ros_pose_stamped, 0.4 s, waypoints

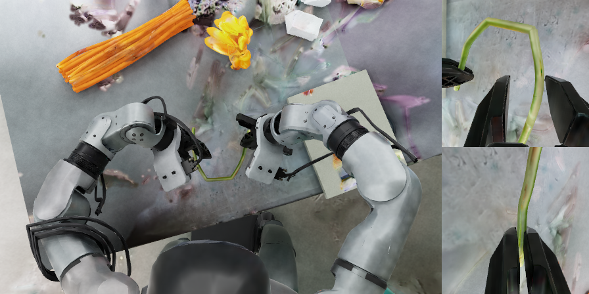R 270 -38 53, -9 44 -90, 26 88 40, 3. L 233 49 67, -25 -56 -79, -37 81 -46, 30. Camera 151 1 871, 13 1 -99, 4 -100 -1
right_pose: {position: {x: 0.2703, y: -0.0379, z: 0.0534}, orientation: {x: -0.119, y: -0.966, z: -0.217, w: 0.074}}
right_gripper: {position: 0.0031}
left_pose: {position: {x: 0.2332, y: 0.0495, z: 0.0674}, orientation: {x: 0.147, y: -0.935, z: 0.271, w: 0.176}}
left_gripper: {position: 0.0298}

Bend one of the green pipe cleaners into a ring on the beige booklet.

right_pose: {position: {x: 0.2702, y: -0.0380, z: 0.0533}, orientation: {x: -0.119, y: -0.966, z: -0.216, w: 0.074}}
right_gripper: {position: 0.0000}
left_pose: {position: {x: 0.2564, y: 0.0540, z: 0.0608}, orientation: {x: 0.051, y: -0.975, z: 0.216, w: 0.014}}
left_gripper: {position: 0.0297}
